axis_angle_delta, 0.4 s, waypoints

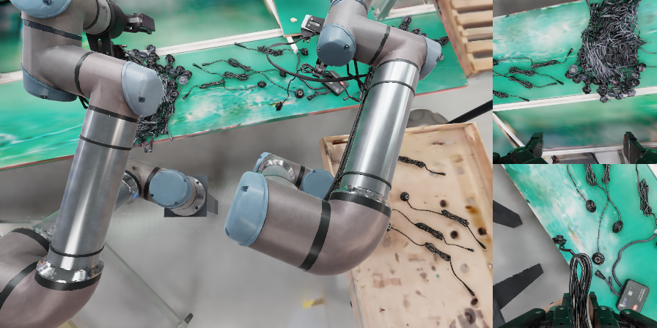R 359 -231 290, 0 -1 -100, 91 -40 1, 22. L 373 287 443, 53 -1 -85, -1 100 -2, 88. Camera -108 0 986, 23 -1 -97, -1 -100 0

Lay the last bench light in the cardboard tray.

right position: -7.0 -20.4 -1.4; rotation: 0.11 -0.01 -0.99 3.6; gripper: 0.0
